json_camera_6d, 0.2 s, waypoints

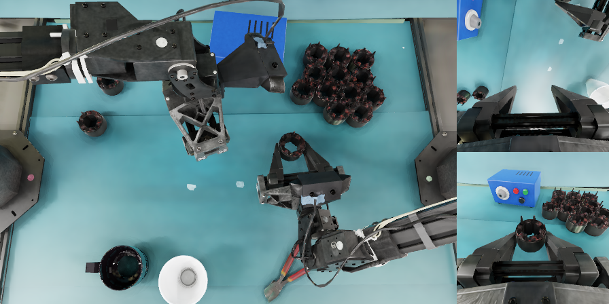R 117 -7 643, -12 -85 52, 99 -11 4, 44. L -48 -45 540, 0 27 96, 34 90 -26, 63. Camera 677, 0 -28 -96
{"right": {"position": [0.117, -0.007, 0.643], "rotation": [-0.020, -0.519, -0.855, 0.993, -0.111, 0.044], "gripper": 0.044}, "left": {"position": [-0.048, -0.045, 0.540], "rotation": [0.940, -0.328, 0.091, 0.341, 0.905, -0.256], "gripper": 0.063}}

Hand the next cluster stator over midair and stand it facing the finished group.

{"right": {"position": [0.144, -0.010, 0.662], "rotation": [0.006, -0.531, -0.847, 1.000, 0.022, -0.006], "gripper": 0.020}, "left": {"position": [-0.081, -0.049, 0.525], "rotation": [0.940, -0.329, 0.088, 0.340, 0.905, -0.256], "gripper": 0.064}}
